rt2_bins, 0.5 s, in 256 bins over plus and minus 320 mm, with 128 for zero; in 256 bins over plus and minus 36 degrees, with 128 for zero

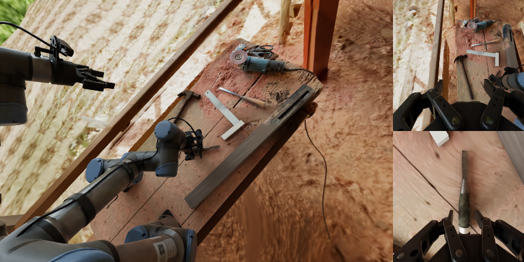R 370 -22 24, 0 0 -100, -65 -76 0, 52. L 367 246 428, 47 0 -88, 1 -100 0, 88. Camera 434 -372 818, 2 46 -89, 67 -67 -33

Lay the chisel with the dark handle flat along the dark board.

0 128 128 127 128 128 128 221 128 128 128 128 128 128 0
